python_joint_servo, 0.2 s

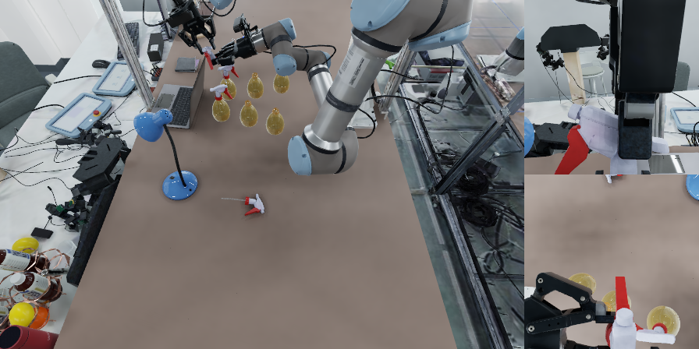R joints 52 6 36 -117 143 -55, 615 103 388, -37 10 -92, 93 5 -37, 49. L joints -28 -129 -108 -98 -44 -61, 596 111 347, 93 4 -37, 1 -100 -8, 35. Camera 368 1117 1009, 3 -58 -82, -100 -3 -1
right.servo_j([0.910, 0.104, 0.633, -2.039, 2.488, -0.960])
right.gripper.move(0.049)
left.servo_j([-0.485, -2.248, -1.892, -1.717, -0.764, -1.068])
left.gripper.move(0.035)

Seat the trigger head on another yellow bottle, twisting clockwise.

right.servo_j([0.913, 0.111, 0.624, -2.043, 2.501, -0.968])
left.gripper.move(0.016)
